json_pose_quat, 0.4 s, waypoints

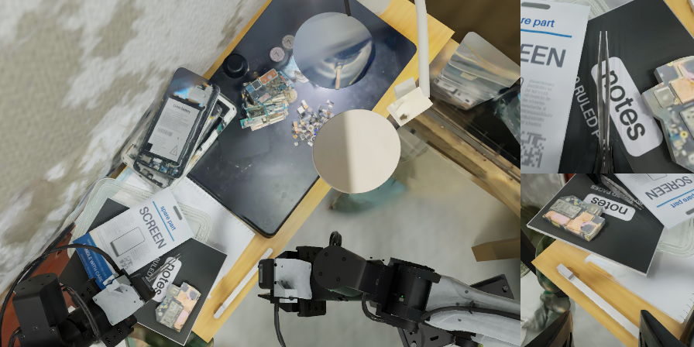R 160 -13 96, 24 78 -58, 95 -30 -2, 42. L 215 193 59, 27 -60 -75, -93 -36 -5, 7. Camera 178 -8 960, 17 -6 -98, -31 -95 0
{"right": {"position": [0.160, -0.013, 0.096], "rotation": [0.277, -0.719, -0.522, -0.366], "gripper": 0.042}, "left": {"position": [0.215, 0.193, 0.059], "rotation": [0.180, 0.766, -0.538, 0.302], "gripper": 0.007}}

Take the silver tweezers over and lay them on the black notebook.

{"right": {"position": [0.161, -0.013, 0.096], "rotation": [0.272, -0.720, -0.522, -0.368]}, "left": {"position": [0.199, 0.200, 0.035], "rotation": [0.186, 0.785, -0.528, 0.265], "gripper": 0.000}}
